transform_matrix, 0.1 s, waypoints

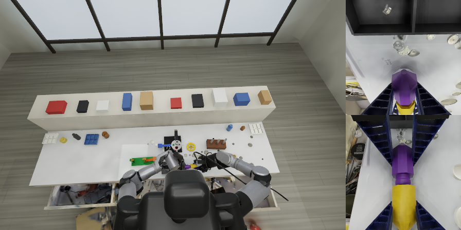R 296 -154 18, -3 69 -72, 100 4 0, 31. L 293 -83 17, 1 -34 -94, 100 3 0, 31. Camera 31 19 1317, 49 -2 -87, -5 -100 0
right matrix: -0.032 0.999 -0.030 0.296 0.719 0.044 0.694 -0.154 0.694 0.000 -0.720 0.018; gripper: 0.031
left matrix: -0.029 0.999 0.015 0.293 0.941 0.033 -0.336 -0.083 -0.337 0.004 -0.942 0.017; gripper: 0.031

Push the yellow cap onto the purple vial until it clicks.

right matrix: -0.035 0.999 -0.033 0.295 0.717 0.048 0.695 -0.143 0.696 0.001 -0.718 0.018; gripper: 0.000
left matrix: -0.028 1.000 0.014 0.292 0.939 0.031 -0.344 -0.083 -0.344 0.004 -0.939 0.017; gripper: 0.000
